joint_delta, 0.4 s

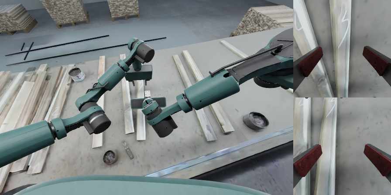R joints 15 111 141 84 53 -64 -59, 552 21 80, 57 6 -82, 10 -100 0, 70. L joints -159 -126 118 -49 3 104 -48, 680 77 79, 13 1 -99, 9 -100 0, 70. Base. Head 3 58. Camera 260 3 571, 54 4 -84, 4 -100 -3

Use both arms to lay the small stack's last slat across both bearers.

R475583504437521474505499 L500500500500500500500499 B500500500 E500500
